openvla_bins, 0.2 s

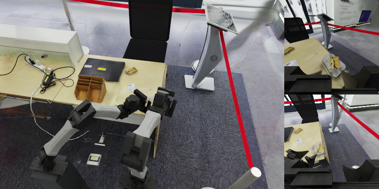R 129 90 1114, 34 -15 93, 91 32 -28, 72. L 33 68 1304, 67 -32 67, 71 55 -45, 70. Camera 1087, 0 -66 -75

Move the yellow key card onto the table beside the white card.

127 125 136 128 132 131 247 111 130 123 124 123 131 241
